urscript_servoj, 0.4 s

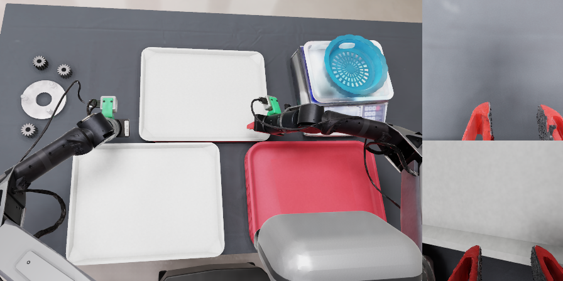R joints 23 149 -77 -25 -58 80, 477 -69 89, 21 39 -89, -2 -91 -41, 24. L joints -23 124 -76 32 64 -55, 492 367 80, 34 0 -94, -1 -100 0, 24. Camera 183 206 1010, 27 -14 -95, -7 -99 13
servoj([0.3998, 2.6052, -1.3444, -0.4364, -1.0164, 1.4038]) # right
rq_move(192) # right
servoj([-0.4021, 2.1682, -1.3207, 0.5599, 1.1230, -0.9657]) # left
rq_move(194) # left

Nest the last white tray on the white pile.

servoj([0.4094, 2.6087, -1.4230, -0.3896, -0.9904, 1.3299]) # right
rq_move(189) # right
servoj([-0.4125, 2.2260, -1.3923, 0.5409, 1.1180, -0.9323]) # left
rq_move(191) # left
